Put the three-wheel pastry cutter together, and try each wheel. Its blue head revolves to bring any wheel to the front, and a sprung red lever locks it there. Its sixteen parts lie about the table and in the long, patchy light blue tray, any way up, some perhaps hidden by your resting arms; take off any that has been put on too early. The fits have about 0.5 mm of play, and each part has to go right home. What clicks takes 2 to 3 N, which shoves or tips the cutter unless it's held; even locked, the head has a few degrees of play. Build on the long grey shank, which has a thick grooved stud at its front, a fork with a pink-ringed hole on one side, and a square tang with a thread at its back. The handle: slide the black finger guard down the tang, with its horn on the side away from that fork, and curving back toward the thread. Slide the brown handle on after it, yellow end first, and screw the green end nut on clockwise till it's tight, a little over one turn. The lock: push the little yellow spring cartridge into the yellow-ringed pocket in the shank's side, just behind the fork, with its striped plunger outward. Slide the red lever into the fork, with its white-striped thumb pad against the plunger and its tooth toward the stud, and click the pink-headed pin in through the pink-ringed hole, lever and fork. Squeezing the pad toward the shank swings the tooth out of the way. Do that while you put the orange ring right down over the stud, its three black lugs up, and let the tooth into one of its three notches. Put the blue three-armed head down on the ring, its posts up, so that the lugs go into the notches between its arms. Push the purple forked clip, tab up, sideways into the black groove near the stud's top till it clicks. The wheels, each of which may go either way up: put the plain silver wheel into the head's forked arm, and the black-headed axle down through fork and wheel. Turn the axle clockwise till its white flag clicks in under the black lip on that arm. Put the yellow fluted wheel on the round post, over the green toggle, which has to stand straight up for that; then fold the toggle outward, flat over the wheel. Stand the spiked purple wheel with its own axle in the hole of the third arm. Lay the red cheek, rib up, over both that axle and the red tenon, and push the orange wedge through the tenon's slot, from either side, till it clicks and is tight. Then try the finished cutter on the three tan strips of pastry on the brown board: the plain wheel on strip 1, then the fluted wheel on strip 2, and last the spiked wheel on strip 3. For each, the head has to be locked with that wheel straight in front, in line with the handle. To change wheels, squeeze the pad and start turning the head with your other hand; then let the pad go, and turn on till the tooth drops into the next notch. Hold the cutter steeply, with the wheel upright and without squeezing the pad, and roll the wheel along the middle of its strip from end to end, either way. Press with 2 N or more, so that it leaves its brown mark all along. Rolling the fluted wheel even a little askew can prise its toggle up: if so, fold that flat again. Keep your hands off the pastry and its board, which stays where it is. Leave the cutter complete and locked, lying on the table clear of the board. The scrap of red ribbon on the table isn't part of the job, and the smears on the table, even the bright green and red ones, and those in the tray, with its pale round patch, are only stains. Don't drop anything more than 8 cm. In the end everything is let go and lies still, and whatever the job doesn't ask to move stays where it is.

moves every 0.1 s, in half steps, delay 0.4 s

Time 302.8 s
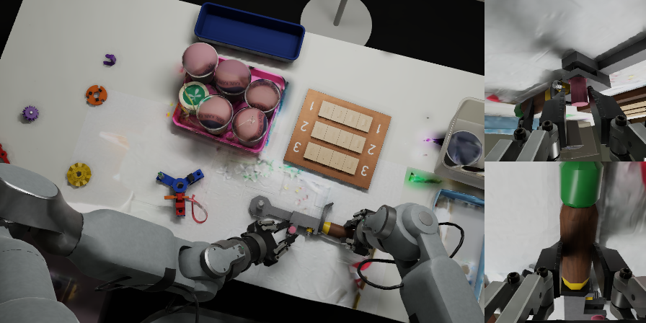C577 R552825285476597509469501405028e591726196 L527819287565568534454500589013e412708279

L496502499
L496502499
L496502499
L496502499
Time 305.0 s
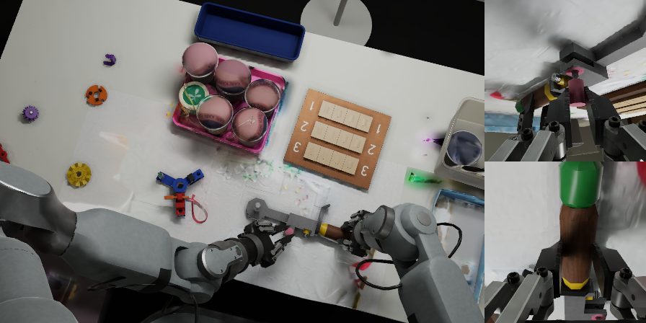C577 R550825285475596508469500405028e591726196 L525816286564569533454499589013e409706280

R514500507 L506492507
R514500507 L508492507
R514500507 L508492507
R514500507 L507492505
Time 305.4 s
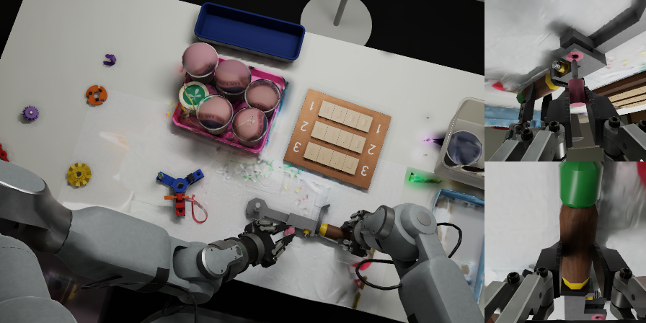C577 R550825285475596508469500405028e591726196 L526812286564569533454499589013e407704281

R514500507 L507494505
R514500507 L507494505
R514500507 L508494507
R514500507 L508494507
R514500507 L507494505
R514500507 L507494505
R514500507 L508494507
R514500507 L508494507
R514500507 L507494505
R514500507 L507494505
R514500507 L508494507
R514500507 L508494507
R514500507 L507494505
R514500507 L507494505
R514500507 L508494507
R514500507 L508494507
R514500507 L508494507
R514500507 L507494505
R514500507 L507494505
R514500507 L507494505
R514500507 L507494505
R514500507 L486494501472486496490
R514500507 L467492499445474493490
R514500507 L457488511437466493490
R514500507 L462488512438464495490
R514500507 L461490510440464498490
R514500507 L459494511441464500490
R514500507 L457496511442462506490
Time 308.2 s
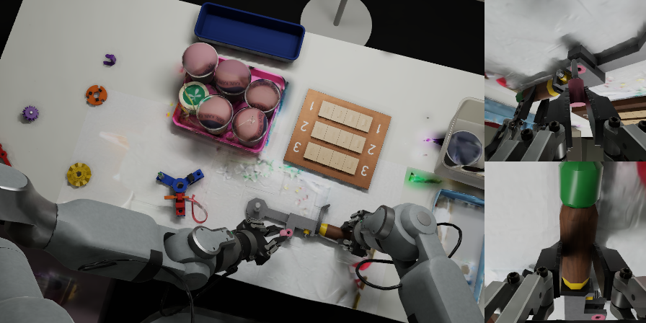C577 R550825285475596508469500405028e591726196 L518813285561578516439533572013e401700280

R514500507 L454498514443460510490e490478510
R514500507 L458496513443460512490e497480513
R514500507 L452500514446462517490
R514500507 L452502514447462521490
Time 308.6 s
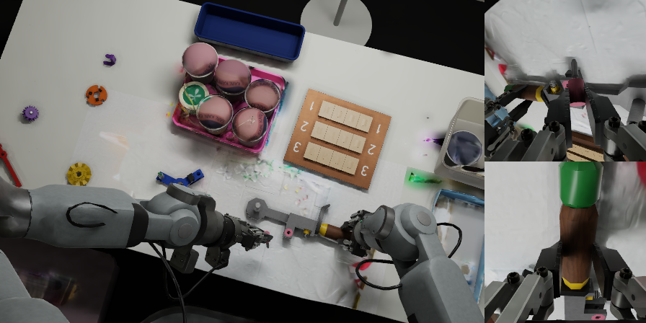C577 R550825285475596508469500405028e591726196 L510813283558582497425554538013e396695279

R514500507 L453504512446462524490
R514500507 L454512514449462527490
R514500507 L455516511449462531490
R514500507 L455526510450464535490e544508532
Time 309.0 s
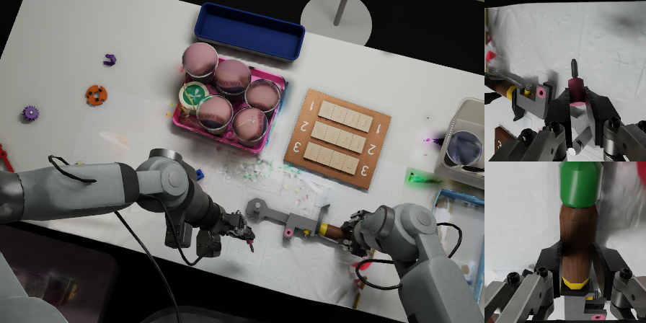C577 R550825285475596508469500405028e591726196 L500813282551583477414550491013e396693281

R514500507 L455538510451466537490e556516533
R514500507 L464554512469478527490
R514500507 L476564513485488515490
R514500507 L491540504493494508490
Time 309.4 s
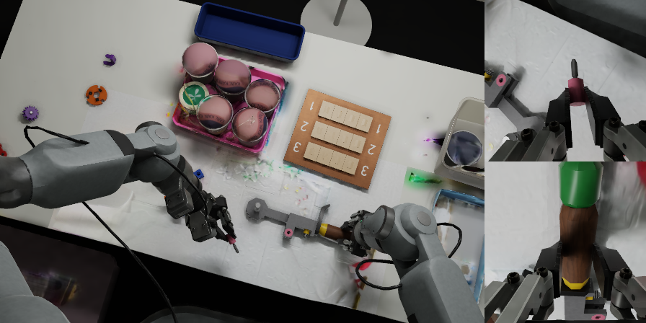C577 R550825285475596508469500405028e591726196 L490816281541579454415515449013e402695284

R514500507 L498516502
R514500507
R514500507
R514500507
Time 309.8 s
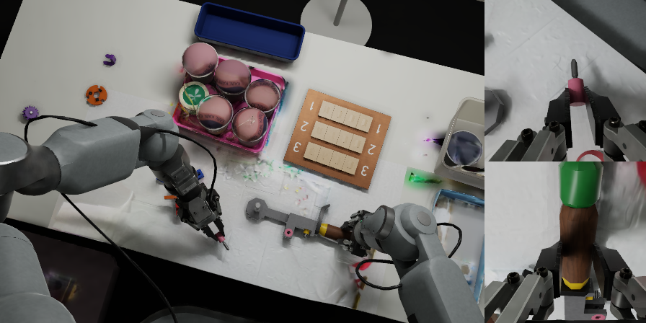C577 R550825285475596508469500405028e591726196 L485825282537577448419500442013e408698287

R514500507
R514500507
R514500507
R514500507 L500504500
R514500507 L500510500
R514500507 L498514498
R514500507 L498514498
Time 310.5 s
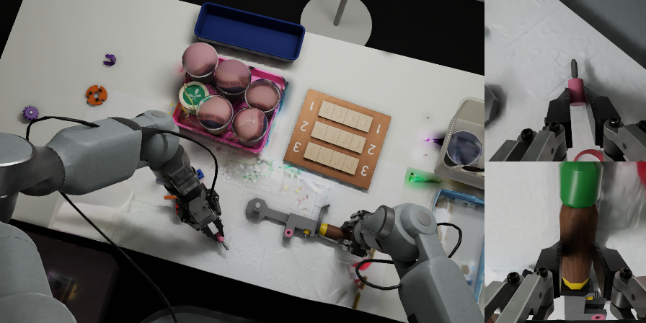C577 R550825285475596508469500405028e591726196 L485825282537577449419500441013e410699287

R514500507 L496514499
R514500507 L496514499
R514500507 L496516499
R514500507 L496516499
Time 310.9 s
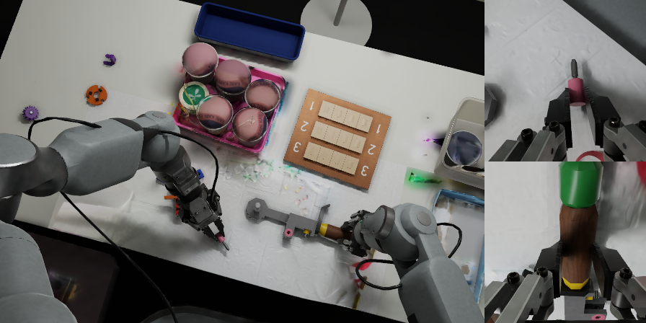C577 R550825285475596508469500405028e591726196 L486827282537577449419500441013e411700287

R514500507 L500500500
R514500507 L500500500500500500490
R514500507 L500500500
R514500507
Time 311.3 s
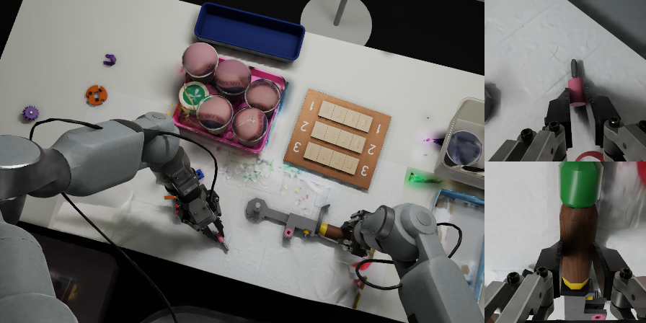C577 R550825285475596508469500405028e591726196 L485828282537577448418500442013e412701286

R514500507
R514500507 L498500498500500500514
R514500507 L498500498500500500510
R514500507 L500500498500500500508
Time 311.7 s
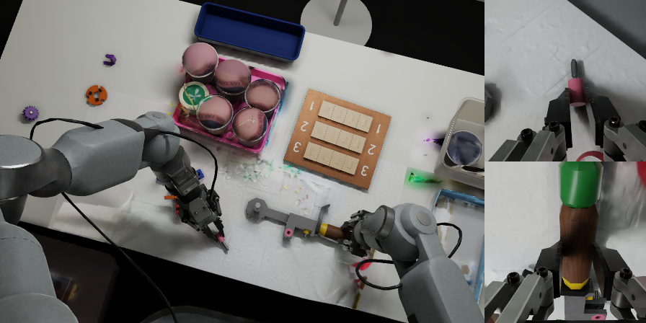C577 R550825285475596508469500405028e591726196 L485828282537577448419500442013e412701286

R514500507
R514500507
R514500507
R514500507
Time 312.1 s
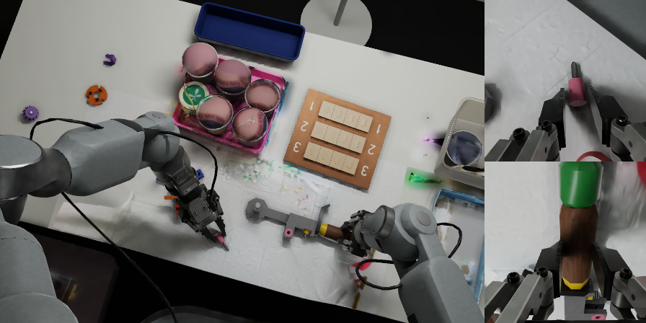C577 R550825285475596508469500405028e591726196 L486828282537577448418501442022e411701286

R514500507
R514500507
R514500507
R514500507
R514500507
R514500507
R514500507
R514500507
R514500507 L484472520
R514500507 L468442542
R514500507 L436438554514500507506
R514500507 L416448548525500513506
R514500507 L396460530532502516500
R514500507 L391466527534502517500
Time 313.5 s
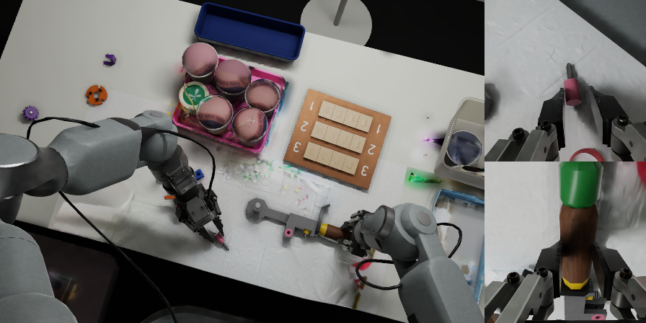C577 R550825285475596508469500405028e591726196 L481823285537577448418499442022e407697286

R514500507 L387474524532502518500
R514500507 L387480528532502518500
R514500507 L385486528533502520500e445438465
R514500507 L385490526530502518500e454442465
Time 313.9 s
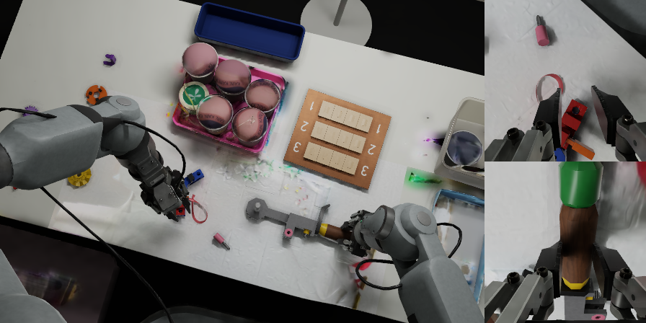C577 R550825285475596508469500405028e591726196 L459816294526591467418502442027e391684282

R514500507 L381494527530504518500
R514500507 L375498529531502520500
R514500507 L379498528531500520500
R514500507 L381500525529500520500
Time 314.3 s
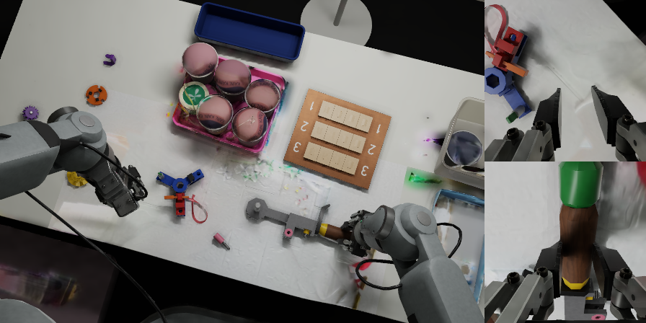C577 R550825285475596508469500405028e591726196 L435814301512599489417504444027e379672274

R514500507 L377502526529500520500
R514500507 L375506527529500522500
R514500507 L370512525532500524500
R514500507 L370514525532502524500
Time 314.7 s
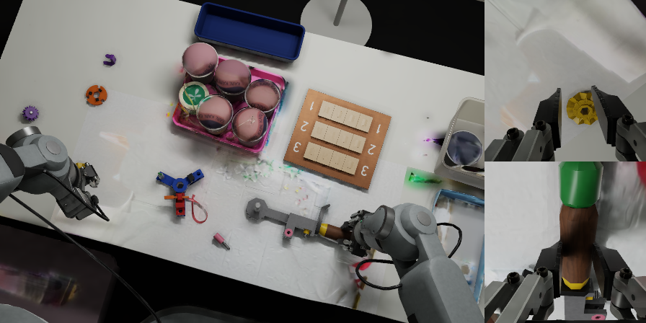C577 R550825285475596508469500405028e591726196 L409813309497599513416504446027e372665266

R514500507 L368518522530500526500
R514500507 L366520524532500526500
R514500507 L423516512517500515500
R514500507 L469510496503500505500
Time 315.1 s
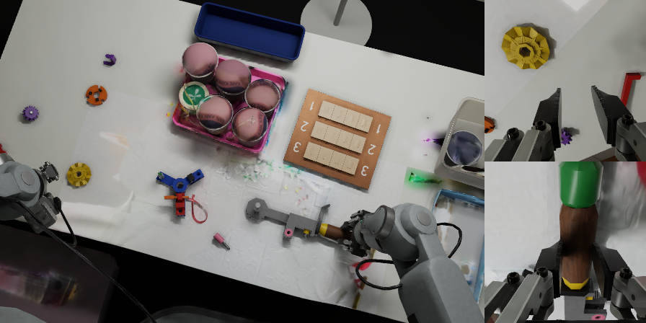C577 R550825285475596508469500405028e591726196 L381814317480590539415503448027e370664262

R514500507
R514500507 L505502503
R514500507 L503500503
R514500507 L503500503
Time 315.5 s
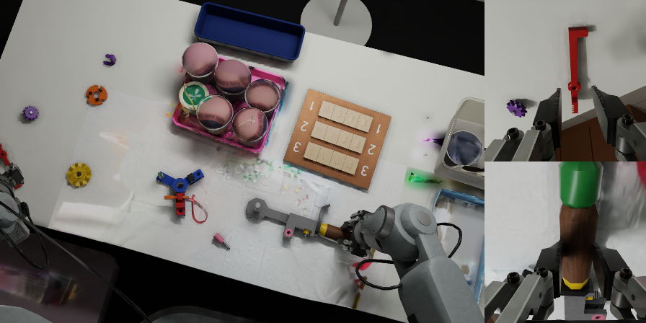C577 R550825285475596508469500405028e591726196 L368816319472583548414501448027e371666262

R514500507
R514500507
R514500507
R514500507
R514500507
R514500507
R514500507
R514500507
R514500507 L492518510502500502500
